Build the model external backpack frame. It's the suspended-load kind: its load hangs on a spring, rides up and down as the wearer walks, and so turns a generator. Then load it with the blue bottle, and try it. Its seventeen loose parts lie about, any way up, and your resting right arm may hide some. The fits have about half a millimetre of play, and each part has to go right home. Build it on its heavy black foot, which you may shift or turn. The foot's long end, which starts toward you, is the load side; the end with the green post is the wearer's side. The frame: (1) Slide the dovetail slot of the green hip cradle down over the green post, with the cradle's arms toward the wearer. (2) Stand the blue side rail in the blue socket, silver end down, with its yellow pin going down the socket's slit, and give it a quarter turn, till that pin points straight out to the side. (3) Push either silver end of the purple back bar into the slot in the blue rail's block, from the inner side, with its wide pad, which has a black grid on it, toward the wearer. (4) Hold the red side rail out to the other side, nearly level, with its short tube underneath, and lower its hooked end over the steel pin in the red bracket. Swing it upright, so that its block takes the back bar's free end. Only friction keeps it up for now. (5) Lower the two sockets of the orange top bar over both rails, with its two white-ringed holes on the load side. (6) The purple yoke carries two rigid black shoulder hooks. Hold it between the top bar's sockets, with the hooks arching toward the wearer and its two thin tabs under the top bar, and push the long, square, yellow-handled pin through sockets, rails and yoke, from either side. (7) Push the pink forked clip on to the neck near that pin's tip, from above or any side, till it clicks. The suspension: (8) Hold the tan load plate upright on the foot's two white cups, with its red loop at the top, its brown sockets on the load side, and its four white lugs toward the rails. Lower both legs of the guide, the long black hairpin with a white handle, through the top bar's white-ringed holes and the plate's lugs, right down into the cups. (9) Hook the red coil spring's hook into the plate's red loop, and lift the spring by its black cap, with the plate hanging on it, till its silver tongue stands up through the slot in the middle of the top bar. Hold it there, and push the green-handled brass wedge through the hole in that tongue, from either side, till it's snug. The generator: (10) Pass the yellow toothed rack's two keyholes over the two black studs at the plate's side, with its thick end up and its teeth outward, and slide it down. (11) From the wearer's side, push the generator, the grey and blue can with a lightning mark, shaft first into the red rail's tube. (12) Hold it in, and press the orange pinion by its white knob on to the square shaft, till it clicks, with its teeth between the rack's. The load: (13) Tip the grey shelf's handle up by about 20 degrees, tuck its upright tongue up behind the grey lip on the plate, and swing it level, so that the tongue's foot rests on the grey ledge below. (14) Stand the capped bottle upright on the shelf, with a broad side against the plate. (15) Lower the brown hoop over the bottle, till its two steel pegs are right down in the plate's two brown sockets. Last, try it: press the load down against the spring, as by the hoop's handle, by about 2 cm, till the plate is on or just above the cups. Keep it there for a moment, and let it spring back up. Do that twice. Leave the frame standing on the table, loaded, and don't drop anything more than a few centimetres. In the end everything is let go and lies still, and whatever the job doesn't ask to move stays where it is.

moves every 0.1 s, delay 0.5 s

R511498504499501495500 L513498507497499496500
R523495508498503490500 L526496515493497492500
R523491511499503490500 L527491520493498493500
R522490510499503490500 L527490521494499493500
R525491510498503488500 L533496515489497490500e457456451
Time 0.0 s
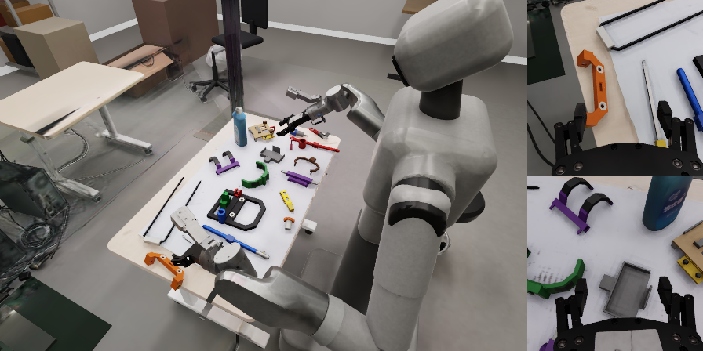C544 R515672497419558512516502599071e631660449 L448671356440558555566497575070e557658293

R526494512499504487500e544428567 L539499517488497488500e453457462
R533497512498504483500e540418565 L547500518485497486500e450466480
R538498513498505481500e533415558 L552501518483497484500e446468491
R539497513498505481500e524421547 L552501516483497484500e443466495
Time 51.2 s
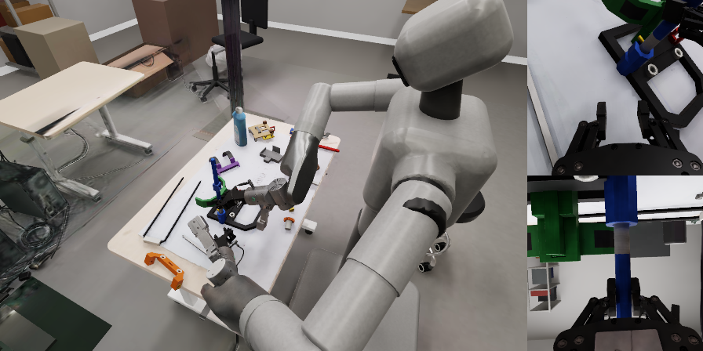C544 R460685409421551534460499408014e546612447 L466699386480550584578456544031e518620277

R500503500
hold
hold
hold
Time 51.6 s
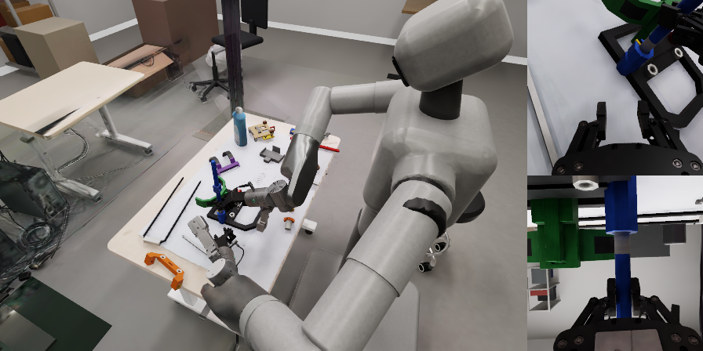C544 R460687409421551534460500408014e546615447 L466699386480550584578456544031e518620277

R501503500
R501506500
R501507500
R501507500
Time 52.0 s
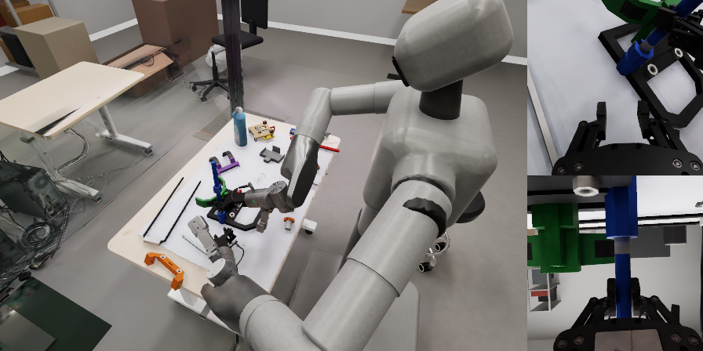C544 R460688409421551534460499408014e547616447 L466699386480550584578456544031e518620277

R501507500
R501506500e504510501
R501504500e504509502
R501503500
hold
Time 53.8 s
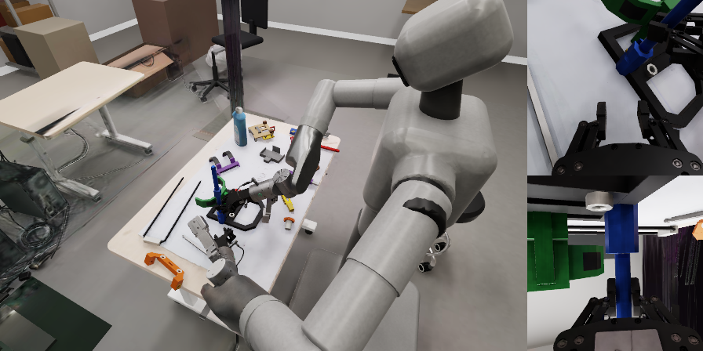C544 R460691408414551504496500400014e553615462 L466699386480550584578456544031e518620277

R501500501501481500490
R501500501501481500490
R500500501500481500490
R500500501500481500490
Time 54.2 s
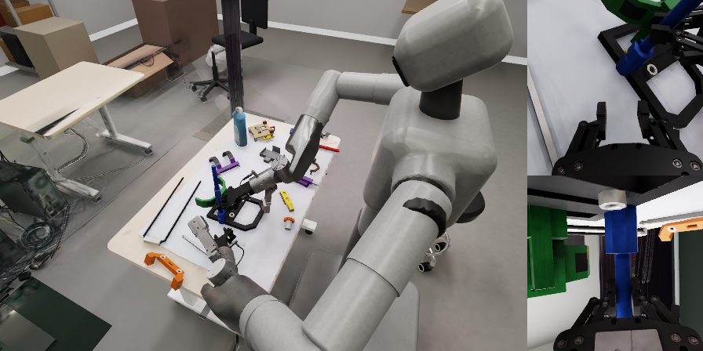C544 R460691407416550479523499403014e557611470 L466699386480550584578456544031e518620277

R500500501501482500490
R500501501501482500490
R500501501501481500490
R500501501501482500490
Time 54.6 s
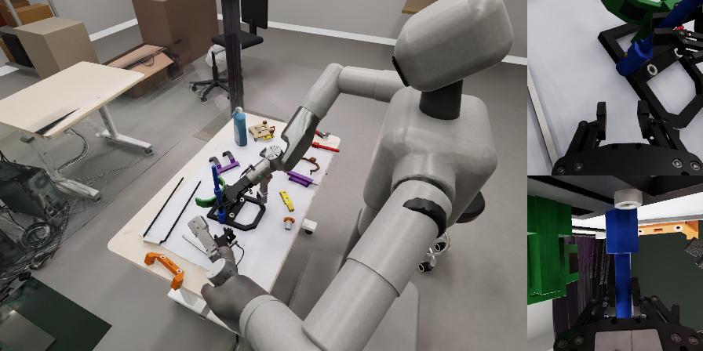C544 R460691407425550456550499413014e558608473 L466699386480550584578456544031e518620277

R500501501500482500490
R499501501500482501490
R498501501501482501490
R497501501501490500490
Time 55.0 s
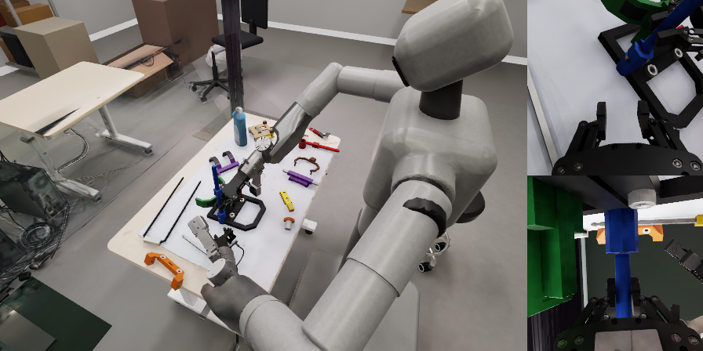C544 R461691406441550437572499431014e557608471 L466699386480550584578456544031e518620277

R496501502
R497500502
R497500502
R497500501
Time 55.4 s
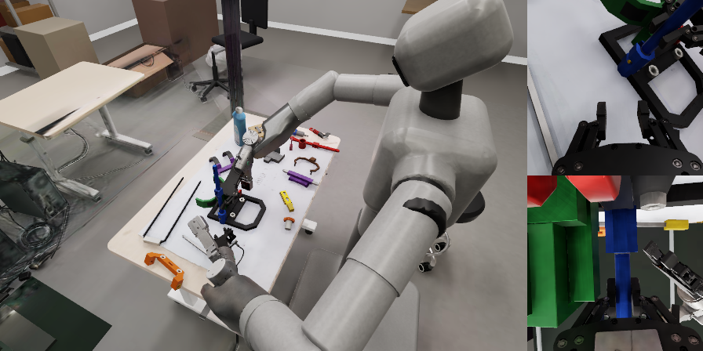C544 R462691406460550423589499454014e553612464 L466699386480550584578456544031e518620277

R497500502
R497500502
R497500502
R497500502
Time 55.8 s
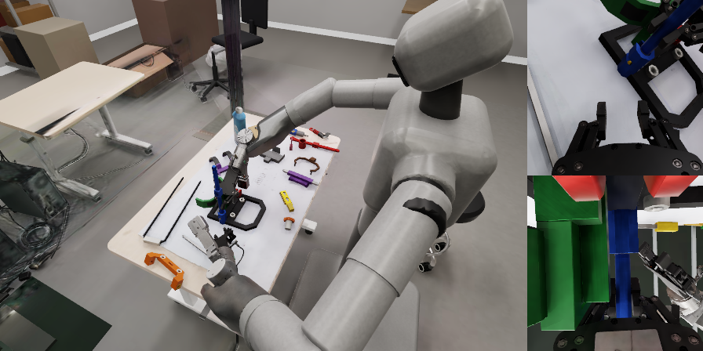C544 R462691406466551421591499459014e551615459 L466699386480550584578456544031e518620277

R497500502
R497500502
R497500502
R497500502
R497500502500501501514
R497500502500501501512
R498500501500501501510
hold
hold
R499499502
R499500502
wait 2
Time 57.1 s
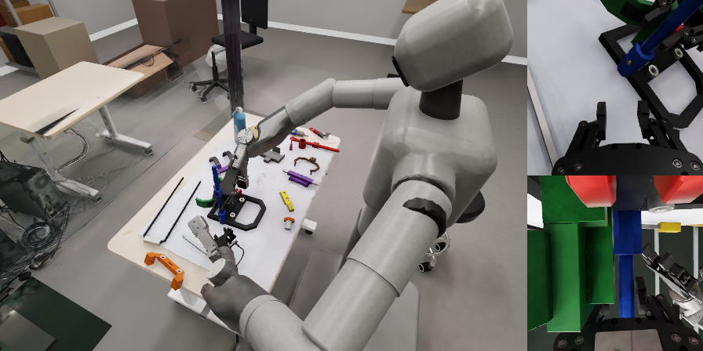C544 R461692406465550421591499459025e551615459 L466699386480550584578456544031e518620277

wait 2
R506492511
R512484522500499499500
R515481530501504496500
R518481528502508494500
R515486517502505495500
R514489514502508494500
R518491515503513491500e524478527
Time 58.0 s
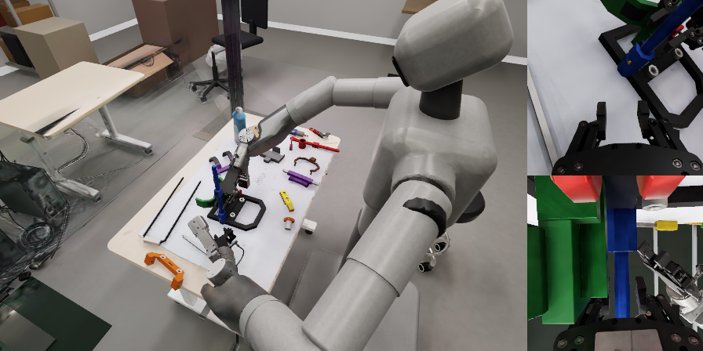C544 R463690408465550421591499459025e553613462 L466699386480550584578456544031e518620277

R523490519504514489505e529478529
R521488517503514490505
R520490516503514491506
R521492517503514490500
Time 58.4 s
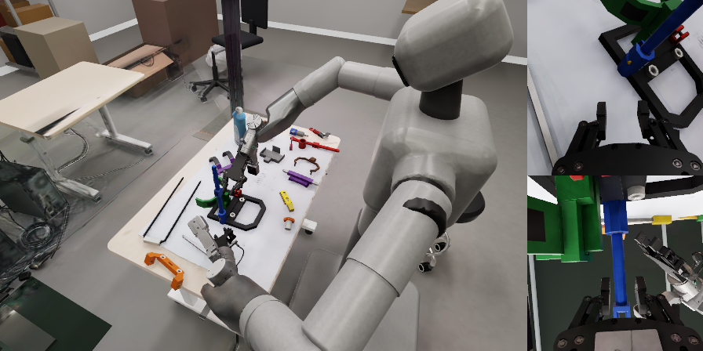C544 R469684418462555426587493451025e559602474 L466699386480550584578456544031e518620277

R522495518503514490505
R521496518504514490500
R522498518504514489500
R521497517503514490500
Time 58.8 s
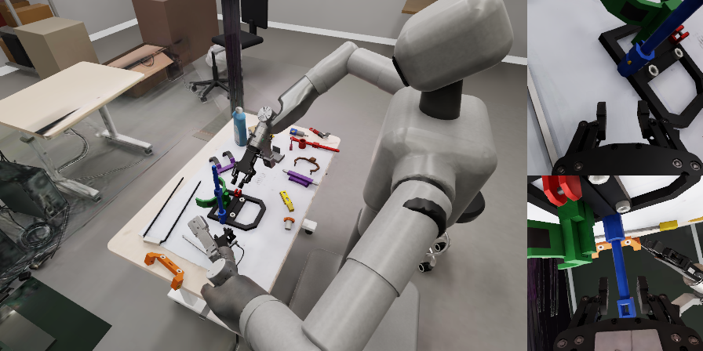C544 R477682426457565438573484433029e569594484 L466699386480550584578456544031e518620277

R522499518503514490505e520497509
R522500518504514490505e518499508
R521500517503514490500
R521501516503514490500
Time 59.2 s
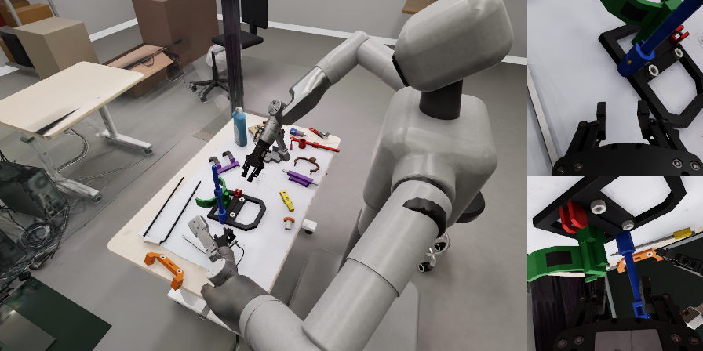C544 R485681433456575451553479418034e577588489 L466699386480550584578456544031e518620277

R520502518504514490500
R521504517504514490500
R521505518504514490500
R522506518504514489500
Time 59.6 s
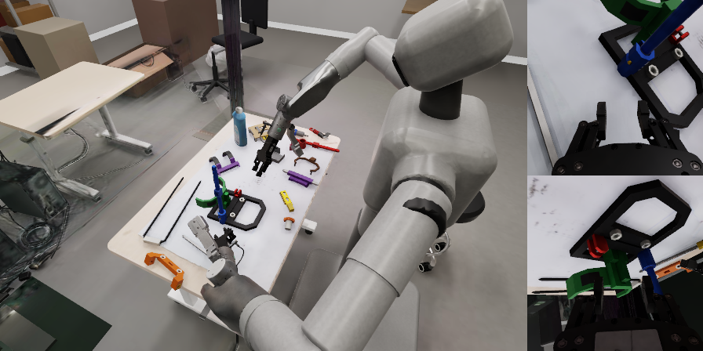C544 R494682441459584465531477408038e584586492 L466699386480550584578456544031e518620277

R521507518504514489500
R521508517504513490500
R522509517504513490500e503504502
R522510518504514489500e503506502
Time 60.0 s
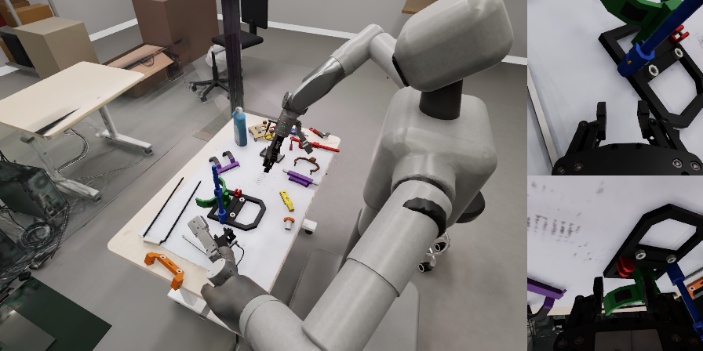C544 R503683449466591478507479402039e587584493 L466699386480550584578456544031e518620277

R520512516503513490500
R515511514503511492500
R514510511502509493500
R507505506501505497500
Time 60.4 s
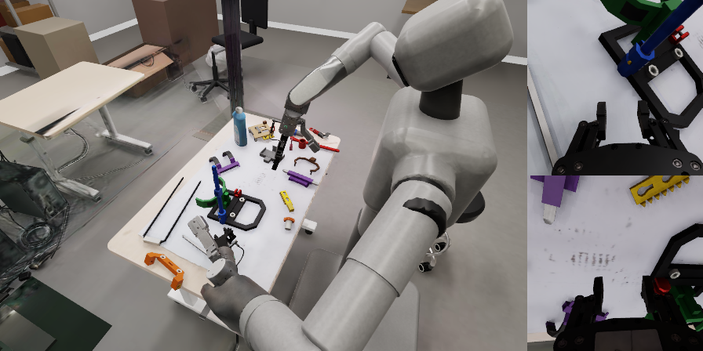C544 R511687457478597490483486402039e588583493 L466699386480550584578456544031e518620277

R506505505501504497500
R507506506501504496500
R507506506502504497500e501508501
R506505505502504498500e502508502
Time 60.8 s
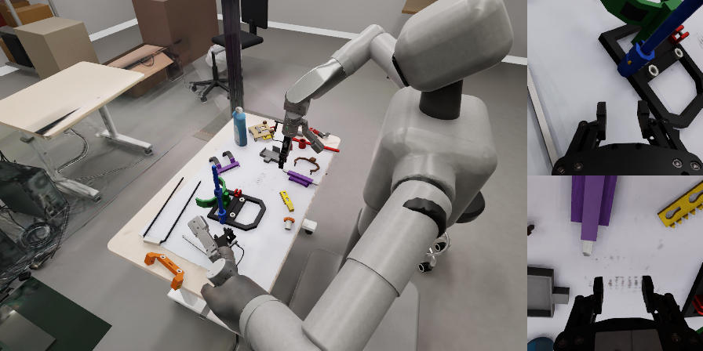C544 R519691463489599497465493407039e588585494 L466699386480550584578456544031e518620277

R506504502500503498500
R505504503500503497500
R505504505501503497500
R505504504501503498500
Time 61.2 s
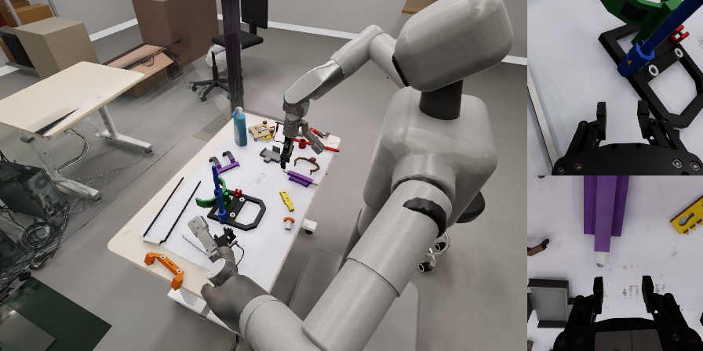C544 R522693465494600499459497409039e587585493 L466699386480550584578456544031e518620277

R503502502
hold
hold
hold
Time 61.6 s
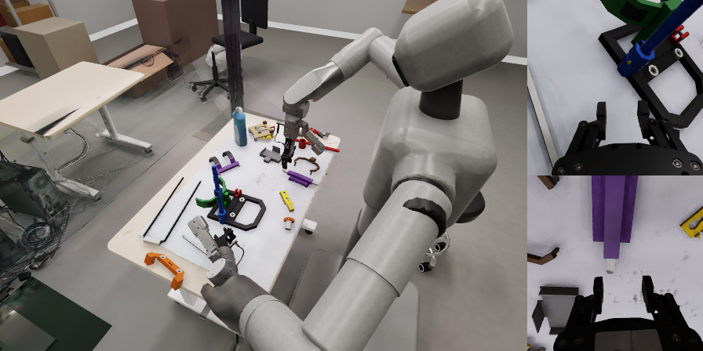C544 R524695467497600500454499411039e588587494 L466699386480550584578456544031e518620277

hold
R502512501500502499500
R503521502500503498500
R504523501499503498500
R502514500
R501511500
R500511499500501500500
